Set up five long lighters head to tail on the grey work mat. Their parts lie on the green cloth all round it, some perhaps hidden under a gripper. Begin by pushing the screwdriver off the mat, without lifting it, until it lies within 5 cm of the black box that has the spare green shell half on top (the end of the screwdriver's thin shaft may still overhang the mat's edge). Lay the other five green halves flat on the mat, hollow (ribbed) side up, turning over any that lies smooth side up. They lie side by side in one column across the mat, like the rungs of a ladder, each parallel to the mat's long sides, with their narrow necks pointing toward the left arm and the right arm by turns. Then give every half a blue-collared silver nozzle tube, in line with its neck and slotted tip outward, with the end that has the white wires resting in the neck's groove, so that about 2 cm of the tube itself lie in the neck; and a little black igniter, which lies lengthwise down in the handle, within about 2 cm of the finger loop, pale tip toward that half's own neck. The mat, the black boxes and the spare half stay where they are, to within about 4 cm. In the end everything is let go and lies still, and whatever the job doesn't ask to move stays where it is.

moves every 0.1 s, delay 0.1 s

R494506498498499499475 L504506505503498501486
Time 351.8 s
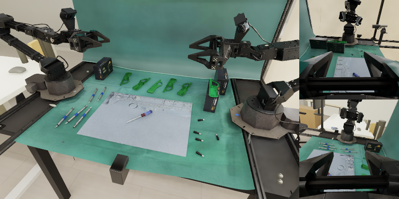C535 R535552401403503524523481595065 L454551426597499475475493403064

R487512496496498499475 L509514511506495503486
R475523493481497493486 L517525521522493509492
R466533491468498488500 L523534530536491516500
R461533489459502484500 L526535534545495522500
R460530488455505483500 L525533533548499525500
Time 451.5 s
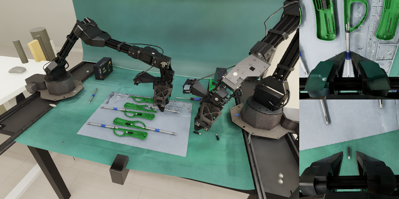C535 R541615371469594515544500590024 L510618399497600500527500596008

L502492500
L502494500
L501497500
hold
L501498501
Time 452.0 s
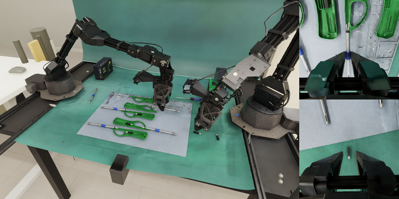C535 R541615371469594516544500590024 L510616399498600500527500596008

hold
hold
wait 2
R499509499499499500500 L502509500
R499518498 L504517500
R500521499499499499500 L503521500501500501492
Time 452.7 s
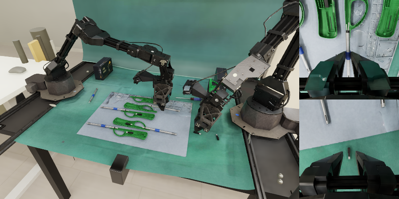C535 R541617371469594515544500590024 L511616399499600500527500596008

R500519500 L501527501
R500511501 L500521500
R501506502 L500515500
R501503502 L499512500
R501502502 L499511500
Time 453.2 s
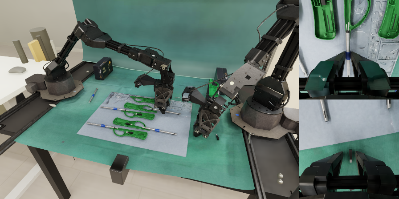C535 R541622370470594514542500591024 L512620398499600500528500596008

R501501502 L499511500
R501501502 L500508500
L500504500
hold
hold
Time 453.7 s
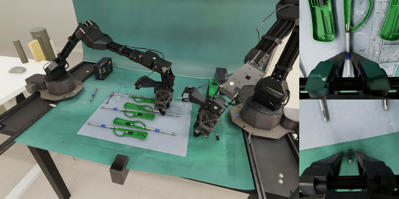C535 R541622370470594514543500590024 L512622399498600500528500596008

hold
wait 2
R500500499500499500475 L499501500500500500520
R500500499500499500475 L499501501500500500520
R500500499500500500488 L499501500500500500514
R499499499500499500495
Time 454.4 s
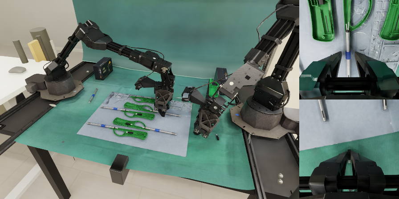C535 R541622371470594514543500590005 L512622399499600500528500596026

R500500500500499500495
hold
hold
R498491500500500501496 L501489499
R498482500500501502496 L502478499499500498500
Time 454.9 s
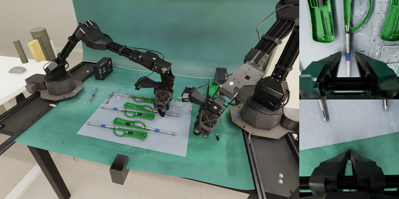C535 R541622370470594514542500591005 L511623399498600501528500596027

R486472506500502502496 L493470503499497498500
R474466512499503502496 L484463507499494497500
R454467526499504502496 L462466516499483497500
R440471536499503501496 L446473523500473498500
R431478543499500500496 L436481528500464498500
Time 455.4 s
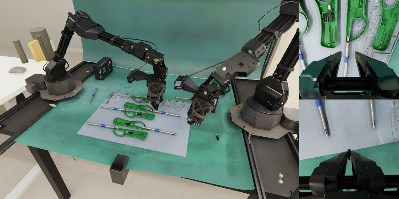C535 R533612377471594515543499590005 L502614402498600501514500599027

R428483545498497501496 L431487530500460499500
R427488545498494501496 L429493533500456499500
R426490545499492502496 L429495534500453500500
R427492544499492503496 L430497534500452499500
R427493543499493504496 L429499533500451500500
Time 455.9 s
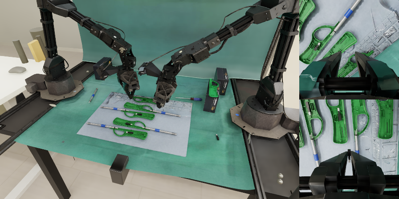C535 R504609397472595511533498594005 L471609415499600501449499586027

R439494536499495504496 L429502532500452500500
R450495529500497504496 L428504531500453500500
R471504515500499504496 L431507531500457500500
R486512505500500504496 L433509529500460500500
R493507501500500504496 L445510524499469501500
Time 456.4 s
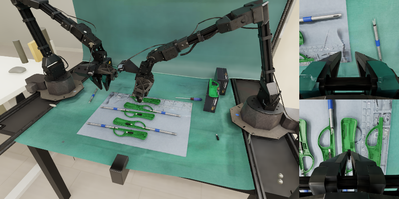C535 R485613410471595509527499596005 L440609428501600500405501530027

R495499500500500504496 L457510519500477501500
R496494499 L473515511500487502500
R496493499 L482521506500494502500
R497493500 L492516503500497502500
R497493500 L496510502500498502500
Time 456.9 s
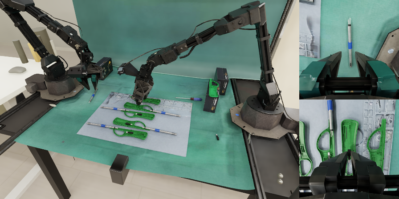C535 R484615410469595509527500596005 L426613434502600500400502506027

R497494500 L497506501500498503500
R498493500 L497505502500498503500
R498493500 L497505501500498503500
R498493501 L498504501500498502500
R499495501 L498503501
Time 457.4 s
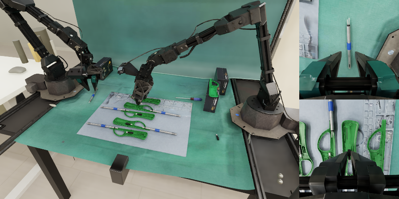C535 R484615410469595508527500596005 L426614435502600500400502505027

R499497501 L499503501
R498498501
hold
hold
hold
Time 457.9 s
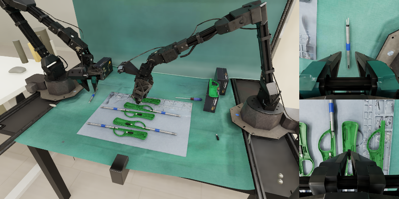C535 R483614410468594508527500596005 L425615435500600500400500504027

R498507500 L500510500
R496514500501499500496 L500520500
R498519500 L500522500
R499522499 L500520500
R500517499 L500512500
R502513498 L500505500
